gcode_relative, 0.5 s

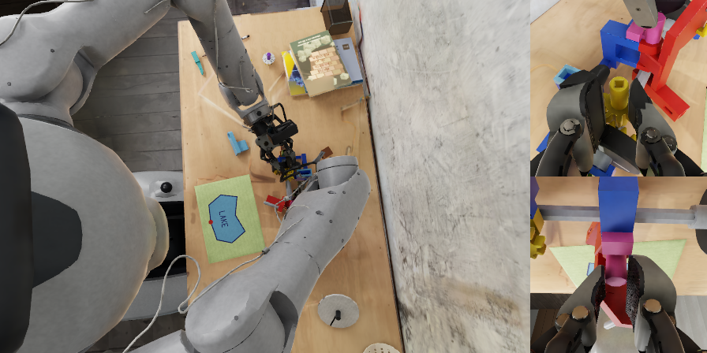R 399 52 122, -24 0 -97, 2 -100 0, 16. L 388 144 113, 41 -88 -24, -90 -43 2, 13. Camera 310 -26 949, 2 19 -98, 99 -10 0

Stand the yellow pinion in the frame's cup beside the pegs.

T1 G91 G1 X0.2 Y-0.2 Z-0.1 A0.0 B0.0 C0.0 S0.0
T2 G91 G1 X-0.7 Y0.4 Z4.7 A0.0 B0.0 C0.0 S28.2
